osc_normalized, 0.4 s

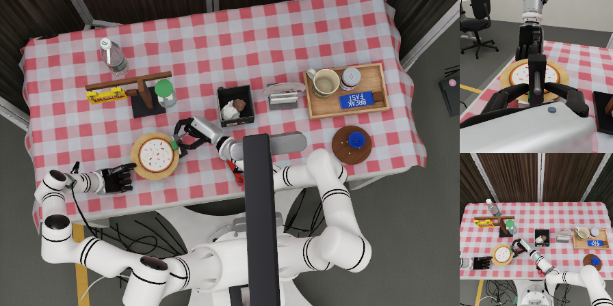R 384 146 125, -28 92 -26, 95 30 1, 19, tips 2 78 128, 4 121 134, -8 89 82, -26 88 79, -46 93 78. L 336 281 76, 32 -95 0, 1 0 -100, 5, tips -3 80 128, -1 111 134, 9 85 83, 27 86 78, 45 93 75. Camera 37 37 1814, 17 -2 -99, -14 -99 0

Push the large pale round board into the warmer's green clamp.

[-0.004, 0.005, 0.001, 0.012, 0.015, -0.003, 0.11, 0.002, -0.045, 0.011, -0.001, 0.053, 0.017, 0.000, 0.000, 0.000, 0.000, 0.000, 0.000, 0.000, 0.000, 0.000, -0.007, 0.020, 0.002, 0.009, 0.002, 0.005, 0.42, 0.000, -0.043, 0.015, -0.001, 0.046, 0.021, 0.000, 0.000, 0.000, 0.000, 0.000, 0.000, 0.000, 0.000, 0.000]
